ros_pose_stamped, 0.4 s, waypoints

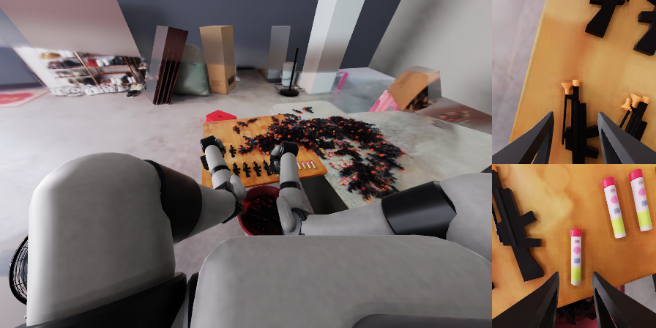R 568 -98 518, 34 -6 -94, -16 -99 1, 32. L 616 253 527, 39 18 -90, 44 -90 0, 42. Base. Camera 62 64 1108, 70 1 -72, 0 -100 -1
right_pose: {position: {x: 0.5677, y: -0.0977, z: 0.5185}, orientation: {x: 0.982, y: -0.078, z: 0.173, w: 0.017}}
right_gripper: {position: 0.0319}
left_pose: {position: {x: 0.6156, y: 0.2534, z: 0.5274}, orientation: {x: -0.951, y: -0.220, z: -0.214, w: 0.048}}
left_gripper: {position: 0.0419}
base: {forward: 0.0000, left: 0.0000, turn_left: 0.000}

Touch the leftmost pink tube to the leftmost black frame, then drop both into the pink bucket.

right_pose: {position: {x: 0.5702, y: -0.1055, z: 0.5149}, orientation: {x: 0.981, y: -0.078, z: 0.175, w: 0.028}}
right_gripper: {position: 0.0320}
left_pose: {position: {x: 0.6097, y: 0.2664, z: 0.5123}, orientation: {x: -0.949, y: -0.227, z: -0.210, w: 0.065}}
base: {forward: -0.0003, left: 0.0000, turn_left: 0.000}
